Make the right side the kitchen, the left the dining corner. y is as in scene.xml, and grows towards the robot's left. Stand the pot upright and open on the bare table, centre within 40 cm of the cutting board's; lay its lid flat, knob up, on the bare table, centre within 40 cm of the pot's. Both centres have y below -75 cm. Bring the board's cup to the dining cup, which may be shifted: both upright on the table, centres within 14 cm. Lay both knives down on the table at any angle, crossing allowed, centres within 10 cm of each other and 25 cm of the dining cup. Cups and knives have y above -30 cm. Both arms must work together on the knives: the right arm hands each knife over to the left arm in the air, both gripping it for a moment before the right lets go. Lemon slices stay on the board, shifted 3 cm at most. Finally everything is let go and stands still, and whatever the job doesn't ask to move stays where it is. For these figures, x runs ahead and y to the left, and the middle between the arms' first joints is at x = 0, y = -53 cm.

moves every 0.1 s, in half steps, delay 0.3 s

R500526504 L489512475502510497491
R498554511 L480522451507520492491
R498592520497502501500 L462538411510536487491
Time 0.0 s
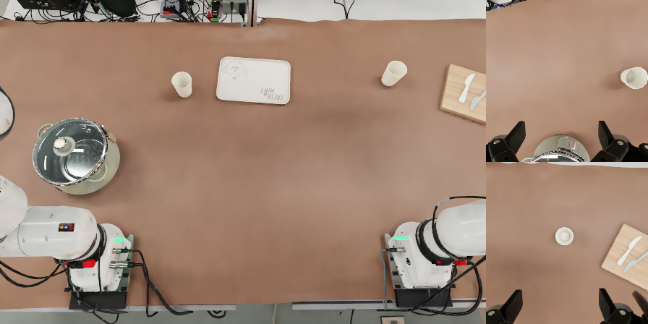C570 R665640427501600507600499509090e656595306 L390662429495600505598506483089e391594304

R496622523 L449544373514548483500
R493646528 L437548337516556479500
R492660530497504501500 L436550315520560477500
R490664529 L438554307523562476500
R490662529497506501500 L443558310525564477500
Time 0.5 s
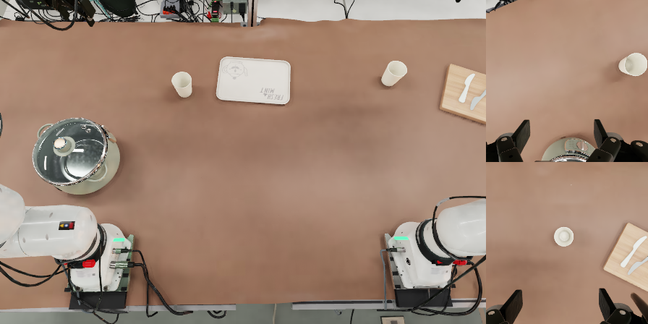C570 R665656430501600505600499509090e656596308 L384671419504600509593499462080e390591293

R489660531499506502500 L448560315526564476500
R488658532499506502500 L453560322526564476500
R485658533498506503500 L455558331526564476500
R485658533498508503500 L455556338526564476500
R484656535500508504500 L460554341526564476500
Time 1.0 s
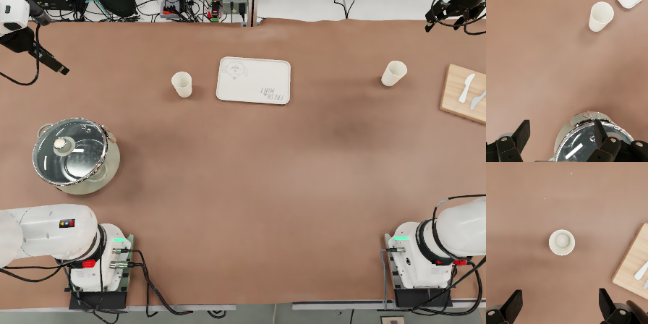C570 R665689436502600502600498508090e655600317 L369683386525596512569492428080e388588267

R486652536500508504500 L463550345525564473500
R485634533500508504500 L468542359523558476500
R486618531500506504500 L471534375521552480500
R487586530501506503500 L478524402517542487500
R489562531502506504500 L486516425512534491500
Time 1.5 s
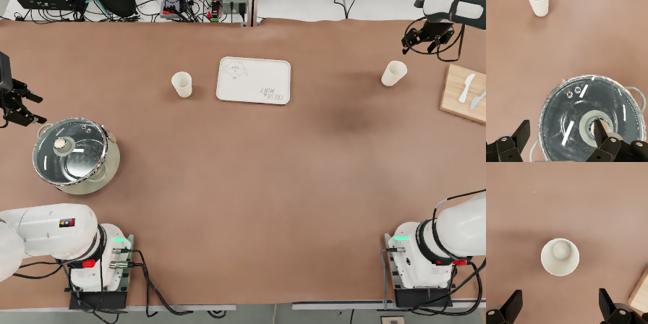C570 R664720440502600500600498507090e655608328 L357696357545589511534494406080e384590253

R489530526502506504500 L497504454509522496500
R490508522502506504500 L504498472505514499500
R489496519504506505500 L507494483504510500500
R490492517504506505500 L507492488503508499500
R489492515502504504500 L505492487502506501500
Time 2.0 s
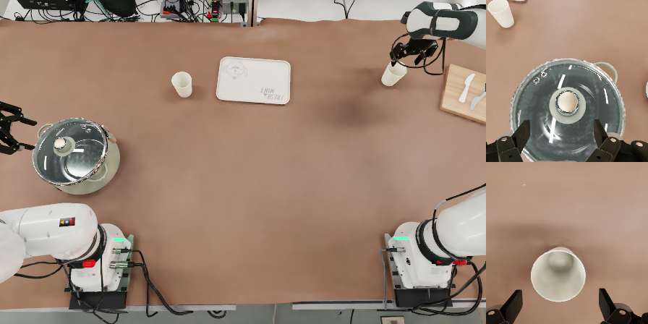C570 R664734442502600498600498506090e654614335 L353701344552585508517499401080e382591250

R490494513502504504500 L504492489502506501500
R492496509 L505492491
R496500507 L506492494
L505492496
L504494498
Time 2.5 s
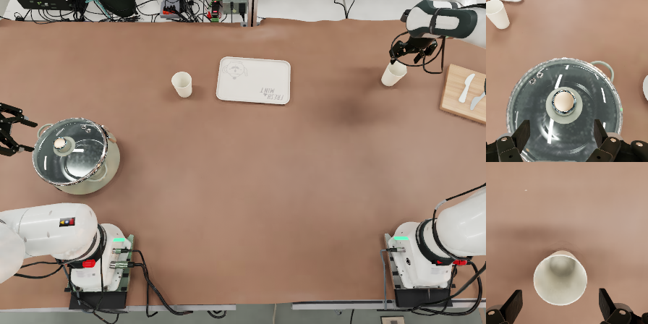C570 R663732444501600500600499505090e654615336 L353701343552585506514499401080e382591249

hold
hold
hold
hold
hold
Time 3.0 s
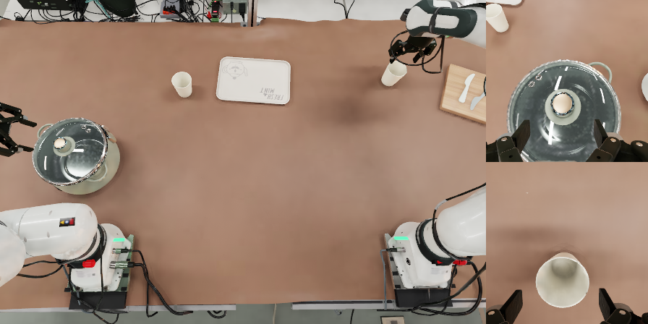C570 R663733444500600500600500504090e654615336 L354700343552585507513500401080e382592247

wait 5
R500520496 L512520507
R499542495 L525538510500502500500
R499564495 L536552514
R499580497 L541560517
R499580497 L538558518
R499574497 L534554517
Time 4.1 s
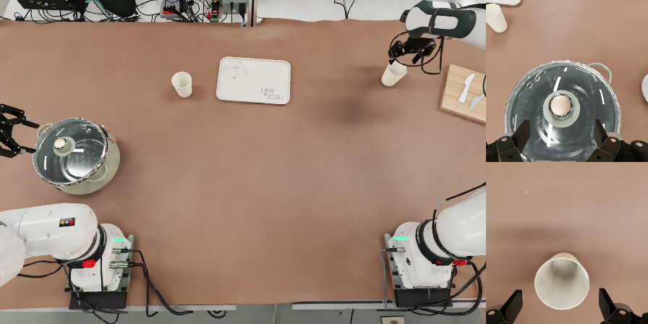C570 R663736444500600499600500504090e655617337 L356703342552585506512500401080e382592247

R499546497 L529550517
R501522498 L525548517
L516536516
R500496500 L507526516
R498494499 L501518514
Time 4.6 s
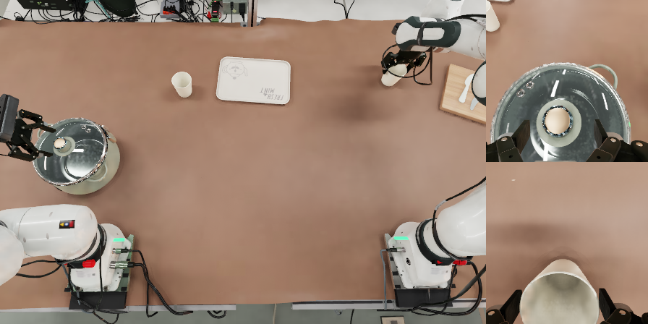C570 R663749444500600498600500504090e655622341 L363711343552585506511500401080e381592248

R498494499 L498512515
R498496499 L498512515
R500496496 L498512515
R499496495 L498512511
R500496493 L496510507
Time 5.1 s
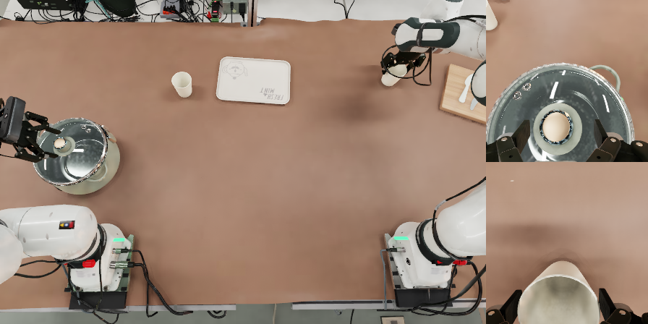C570 R663749444500600499600500504090e655622342 L364713344552585506512500401080e380591250

R500498493 L497504505
R500498493 L495498504
R500498496 L497494505
L498494503
L500494500
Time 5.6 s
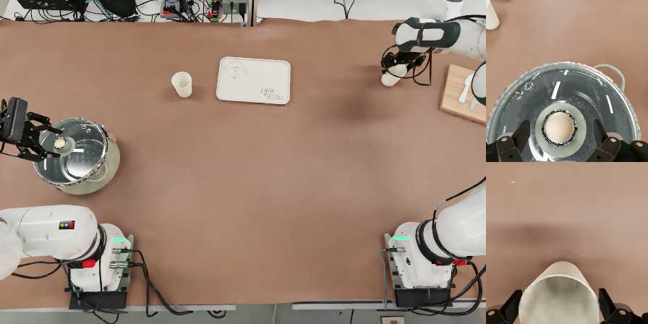C570 R663748444500600500600500504090e655622341 L364715345553585506512500401080e380591252

L502496497
L502498497
L504498498
L504498498
L502498497
L502498497
R500502500500500500460 L502498497500502500460
R500502500500500500460 L502498497500502500460
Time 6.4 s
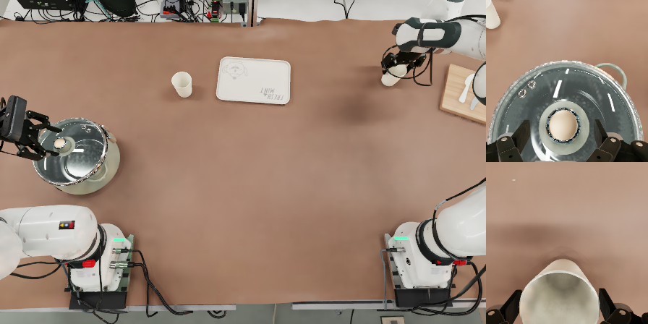C570 R663748443500600500600500504090e655621341 L364715345552585507512500401080e380591253

R500502500500500500460 L501498498500502500460
R500502500500500500460 L501498498500502500460
R500502500500500500460 L500498500500500500460
R500502500500500500460 L500498500500500500460
L500498500500500500460
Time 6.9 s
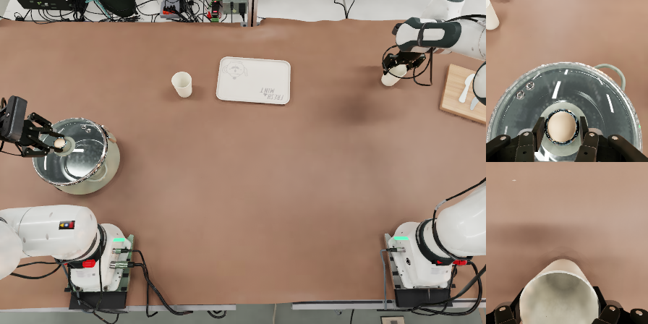C570 R663748443500600500600500504077e655621341 L364714345553585506511500401043e380591253

L500498500500500500460
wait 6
R495474497 L499468502
R490446497 L499440502
R455422481 L508414537
R421402461 L516396572
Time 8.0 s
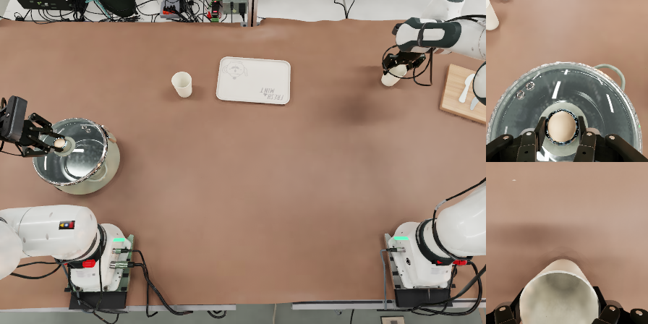C570 R663748443500600500600500504077e654620340 L364714345553585506511500401043e380590253

R380416435497492498490 L538412614502488504490
R352438417497484498490 L558434647502480501490
R340464405496480495490 L583464659501476498490
R343480404497480494490 L590492663498474499490
R350488411500482493490 L605512646497474501490
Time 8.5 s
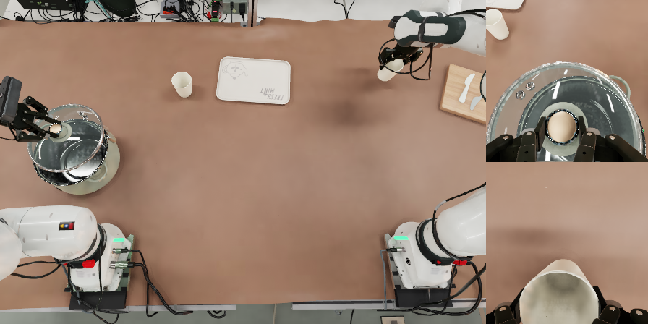C570 R644736438497600501599503512077e650613333 L370699360552585508513501401043e381590257

R358490418501482491490 L617520633495474501490
R361490422503482490490 L635520610496472502490
R361488424503480490490 L647516594497470501490
R359486428503480490490 L653512575500470500490
R361486429503480490490 L655510560501472498490
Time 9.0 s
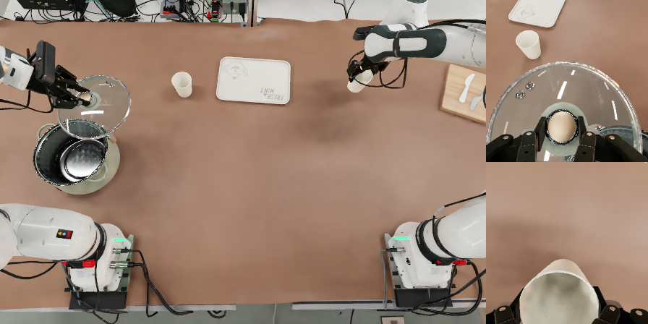C570 R611736422496600498596504527077e641607325 L395701383551585513525500403043e383588268

R359486432505480491490 L638510545501474498490
R360486435505482491490 L621512535500476500490
R360488435505482491490 L586510527500478500490
R358488438507482492490 L562508524502480501490
R356488442507480492490 L529504521503484499490
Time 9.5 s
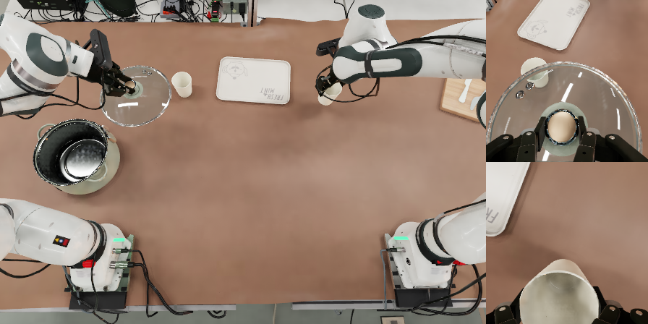C570 R580735406497600497591504542077e633606321 L425702392549585518536499407043e387588275

R352490449507480492490 L507500520503486499490
R350494452504482493490 L493498519503488499490
R346502455502482492490 L489496519503488499490
R348510456503480490490 L490496517503488499490
R347518460503480490490 L490496517503490499490
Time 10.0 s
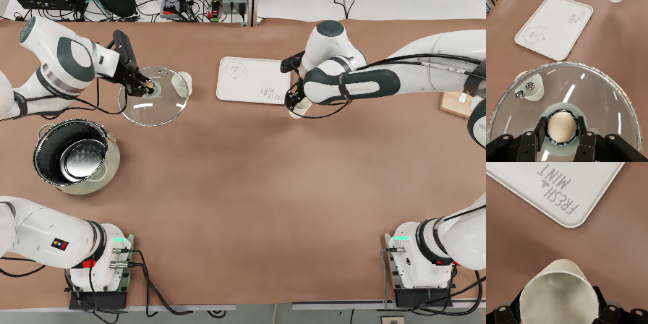C570 R553733392496600499584504554077e625607318 L432704393548585519538499408043e389588277

R372538470503488490490 L492496514503492499490
R396556484503496490490 L495498509
R438566503505502491490 L497500505
R468570516505504491490
R488558525505506491490
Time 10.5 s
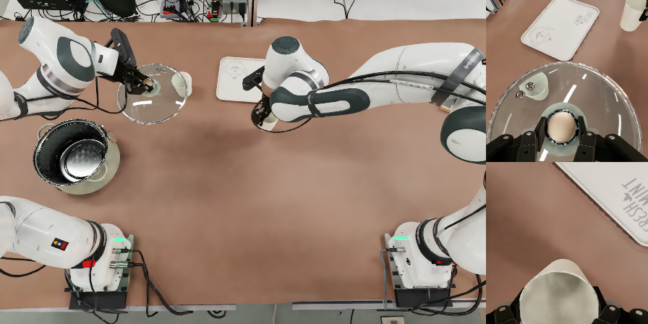C570 R526736379496600498576505565077e615614319 L431703395548585522542500409043e389588277

R495546529507506492490
R496526528508504493490
R496512528510504494490
R495502525510504494490
R496500523508504493490
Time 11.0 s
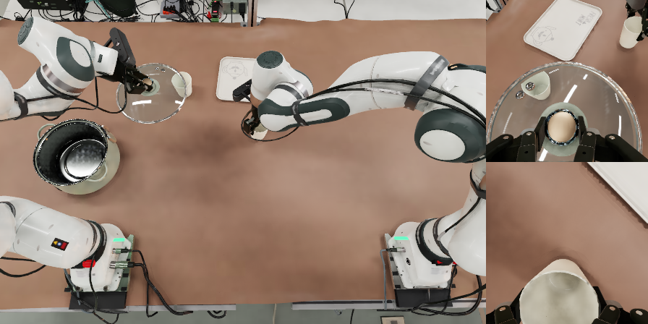C570 R523748378498600496576505565077e610621322 L430703395548585523543500410043e389588277

R498500524508504493490
R499500522508504493490
R499502518506504494490
R498504511503504495490
R500504504
